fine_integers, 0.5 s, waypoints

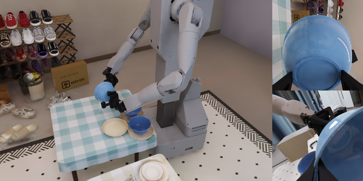R 450 -47 278, 9 100 2, 89 -7 -45, 3. L 506 51 259, 22 -96 -17, 4 -16 99, 71. Base. Camera 825 1534 1343, -28 -78 -56, -94 34 0
45047,-4727,27770,-14242,-7904,-9319,336,50601,5100,25871,17308,2007,1629,7139,0,0,0

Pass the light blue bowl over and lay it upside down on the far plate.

44989,-4385,28034,-14161,-7919,-9333,4486,50272,4729,25681,17392,1893,1565,3107,-3,0,0
